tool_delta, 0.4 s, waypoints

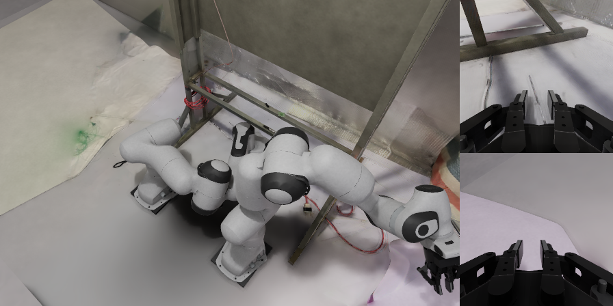R 647 1049 247, 27 73 -63, -96 18 -20, 24. L 43 1364 1131, -41 45 79, 89 0 46, 27. Camera 1383, 0 82 58, 100 0 0

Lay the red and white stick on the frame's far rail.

R500500500 L500500500500500500473
